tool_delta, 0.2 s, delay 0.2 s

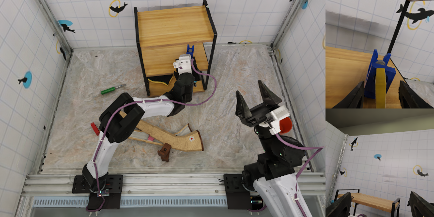R 225 530 354, -41 -60 69, 90 -17 40, 66. L 85 733 646, 15 -1 99, 94 -31 -15, 39. Camera 951, -3 87 49, 100 4 0

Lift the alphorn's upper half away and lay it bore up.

R500500500500500500501 L501496444500498503501
